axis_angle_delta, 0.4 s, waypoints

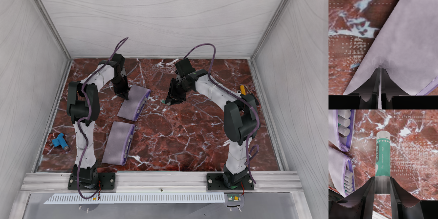R 354 -34 115, 23 47 -85, -3 -87 -49, 18. L 432 190 35, 18 -15 -97, 18 -97 18, 0. Camera -174 -3 941, 50 -1 -86, 0 -100 1

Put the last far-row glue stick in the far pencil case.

right position: -1.9 4.1 0.1; rotation: 0.06 -0.78 0.62 36.8; gripper: 0.4
left position: -0.1 0.1 -0.5; rotation: 0.08 0.97 0.24 1.0
